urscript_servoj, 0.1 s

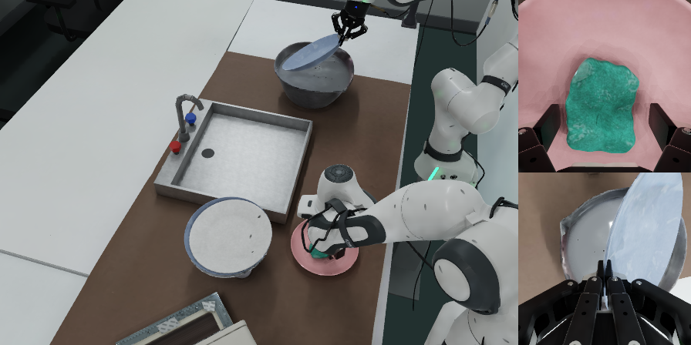R joints 35 -49 -46 -135 -26 111 -80, 419 -545 283, 23 13 -96, 97 -11 22, 4. L joints -13 -5 -36 -147 -4 144 -89, 314 98 17, -1 0 -100, 72 -69 -1, 82. Camera 301 799 1192, 19 -60 -77, -96 -29 0
servoj([0.6107, -0.8469, -0.8048, -2.3550, -0.4583, 1.9434, -1.4047]) # right
rq_move(242) # right
servoj([-0.2334, -0.0832, -0.6307, -2.5698, -0.0635, 2.5130, -1.5501]) # left
rq_move(16) # left

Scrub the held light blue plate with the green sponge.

servoj([0.6059, -0.8263, -0.7982, -2.3328, -0.4651, 1.9149, -1.3950]) # right
rq_move(255) # right
